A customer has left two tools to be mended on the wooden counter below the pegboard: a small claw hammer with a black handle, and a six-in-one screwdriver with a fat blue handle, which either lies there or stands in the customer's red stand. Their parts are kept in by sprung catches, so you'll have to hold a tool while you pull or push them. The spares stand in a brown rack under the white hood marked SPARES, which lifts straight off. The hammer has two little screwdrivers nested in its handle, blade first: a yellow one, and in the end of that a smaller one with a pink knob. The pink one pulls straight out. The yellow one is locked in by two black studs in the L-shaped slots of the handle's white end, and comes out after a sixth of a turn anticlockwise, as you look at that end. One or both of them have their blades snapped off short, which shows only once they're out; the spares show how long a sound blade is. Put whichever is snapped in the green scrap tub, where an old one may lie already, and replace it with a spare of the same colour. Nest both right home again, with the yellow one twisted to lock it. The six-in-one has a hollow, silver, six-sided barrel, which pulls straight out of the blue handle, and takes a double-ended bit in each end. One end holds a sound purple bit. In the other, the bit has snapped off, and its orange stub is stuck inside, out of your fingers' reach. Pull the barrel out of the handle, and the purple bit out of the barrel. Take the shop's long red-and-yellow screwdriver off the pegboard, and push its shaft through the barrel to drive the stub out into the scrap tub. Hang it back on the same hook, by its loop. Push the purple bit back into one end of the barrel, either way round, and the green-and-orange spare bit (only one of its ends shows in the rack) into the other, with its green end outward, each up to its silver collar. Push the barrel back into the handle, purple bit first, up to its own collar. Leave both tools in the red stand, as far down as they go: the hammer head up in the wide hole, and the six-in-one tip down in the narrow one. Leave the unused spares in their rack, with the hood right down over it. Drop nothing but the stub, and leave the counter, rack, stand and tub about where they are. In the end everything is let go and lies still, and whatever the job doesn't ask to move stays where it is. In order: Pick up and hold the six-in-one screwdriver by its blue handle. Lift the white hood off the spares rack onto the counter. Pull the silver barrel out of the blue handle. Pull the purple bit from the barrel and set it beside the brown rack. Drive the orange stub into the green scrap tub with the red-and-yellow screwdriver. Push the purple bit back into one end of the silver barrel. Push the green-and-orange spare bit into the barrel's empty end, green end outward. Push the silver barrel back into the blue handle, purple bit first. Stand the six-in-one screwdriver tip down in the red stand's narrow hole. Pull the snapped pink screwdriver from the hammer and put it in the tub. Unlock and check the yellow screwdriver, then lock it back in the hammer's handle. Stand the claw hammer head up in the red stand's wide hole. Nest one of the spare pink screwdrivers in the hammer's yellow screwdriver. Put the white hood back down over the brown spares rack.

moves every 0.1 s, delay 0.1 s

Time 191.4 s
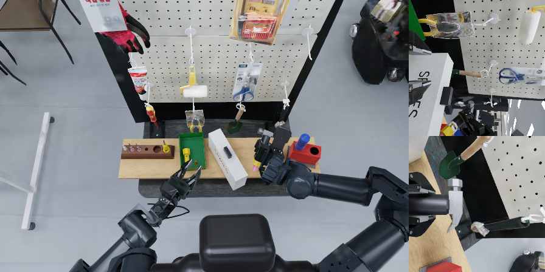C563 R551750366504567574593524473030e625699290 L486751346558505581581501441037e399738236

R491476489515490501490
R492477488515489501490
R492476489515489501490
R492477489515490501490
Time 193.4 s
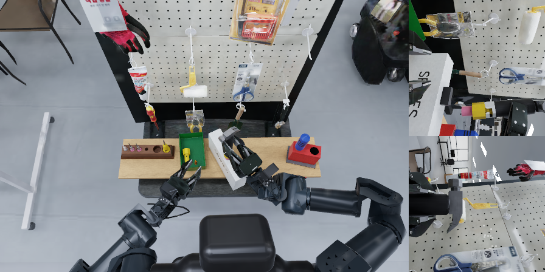C563 R511712354440472575577507564030e622711289 L486751346558505581581501441037e399738236

R467501504509495500490 L500493501
R479500504506496500490 L500496500
R486505504e487514504 L500496500501500499500
R486509503e486516502 L500497500
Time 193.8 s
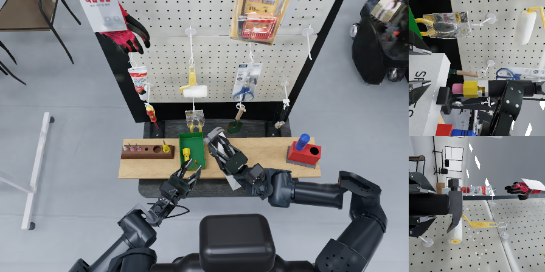C563 R500713354436464568572501569030e613716296 L486748346559503581581500441037e399738236

R486511502501500501490 L500498500
R490508502 L500498500501500499500
R493506502
R493504502 L500500500
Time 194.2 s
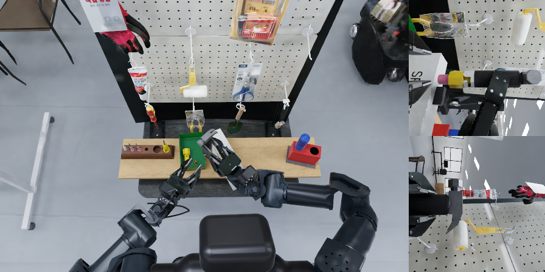C563 R495717355435463567572500569030e608721297 L486747346559501581581500441037e399738236

R494503502
R495503501 L500499500
R495503501501500500490
R494503501 L500499500
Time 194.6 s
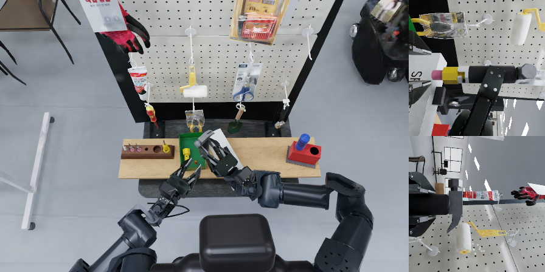C563 R493719355435463567572500569030e606723298 L486747346559501581581500441037e399738236

R496502501
hold
hold
hold
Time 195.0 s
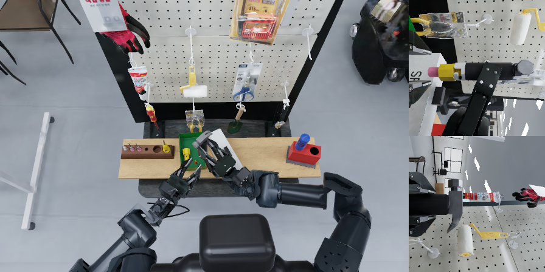C563 R491720355435463567572499570030e605724298 L486747346559501581581500441037e399738237

hold
L507501506
L512502512
L513501513499500499500
L508501507
L507500505
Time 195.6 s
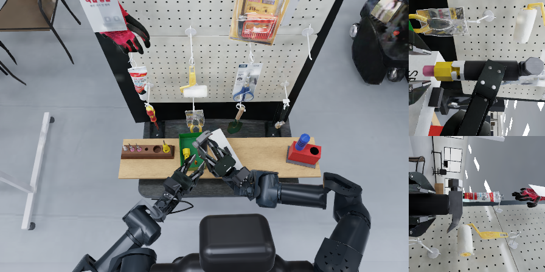C563 R491720355435463567572500570030e604724298 L490747350558502581581499442037e402742240

L507502506
L507501506
L506502505
L506502505499500500500
